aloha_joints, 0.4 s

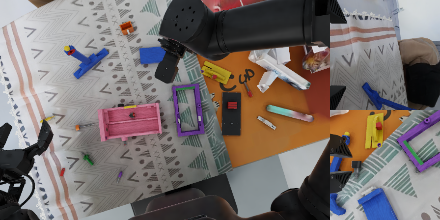R joints -120 -28 143 -108 -19 21 64, 439 -214 79, 1 -34 -94, 69 68 -24, 27. L joints 30 16 39 -150 13 64 -37, 369 356 122, 78 -18 -60, -23 -97 -2, 108. Camera 271 -55 808, -1 -1 -100, -31 -95 1
[0.520, 0.273, 0.674, -2.621, 0.228, 1.118, -0.643, 1.00, -2.087, -0.483, 2.491, -1.889, -0.330, 0.374, 1.122, 0.25]

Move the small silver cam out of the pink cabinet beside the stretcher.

[0.520, 0.273, 0.674, -2.621, 0.228, 1.118, -0.643, 1.00, -2.120, -0.462, 2.446, -1.943, -0.341, 0.330, 1.143, 0.26]
